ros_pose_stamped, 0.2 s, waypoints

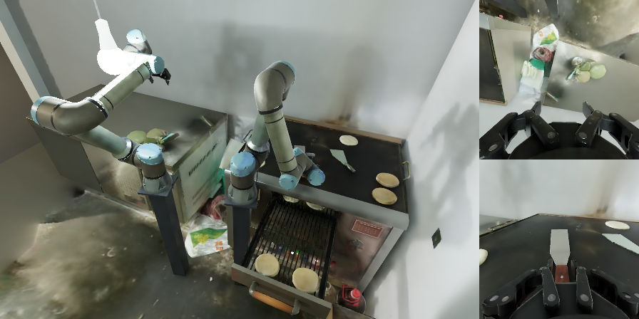R 264 -542 182, 88 9 -46, 9 -100 -1, 42. L 378 294 563, 48 0 -88, 0 100 0, 87. Camera -919 -368 1116, 77 13 -62, 16 -99 0
right_pose: {position: {x: 0.2638, y: -0.5416, z: 0.1825}, orientation: {x: -0.855, y: -0.039, z: -0.517, w: 0.027}}
right_gripper: {position: 0.0423}
left_pose: {position: {x: 0.3777, y: 0.2938, z: 0.5633}, orientation: {x: 0.000, y: 0.969, z: 0.001, w: 0.246}}
left_gripper: {position: 0.0872}

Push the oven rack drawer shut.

right_pose: {position: {x: 0.2638, y: -0.5417, z: 0.1994}, orientation: {x: -0.855, y: -0.039, z: -0.517, w: 0.026}}
right_gripper: {position: 0.0420}
